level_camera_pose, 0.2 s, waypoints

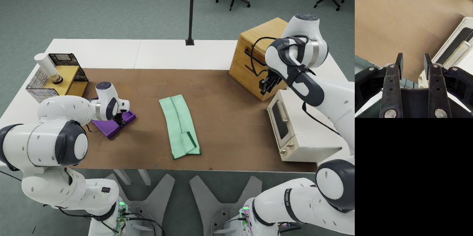R 408 670 607, 0 100 0, 87 0 49, 34. L -353 977 614, -2 100 -1, 77 1 -64, 10. Camera 1008, -1 83 56, 100 1 0
R602668402500600500587500549034 L412744403498600499577501436010

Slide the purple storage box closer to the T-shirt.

L421742406500600500590500457000
